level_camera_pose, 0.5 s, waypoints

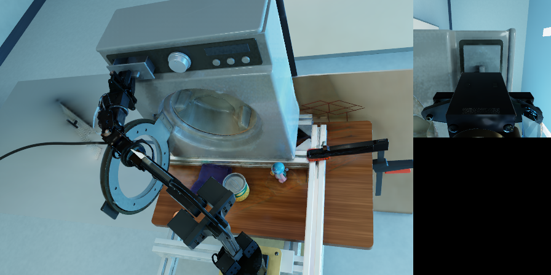R -359 488 582, 5 -1 100, 0 -100 -1, 7. Camera 919, -27 76 59, 94 33 0
R410622396505499600500400499007

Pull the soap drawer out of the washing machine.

R409622389505499600500400499000
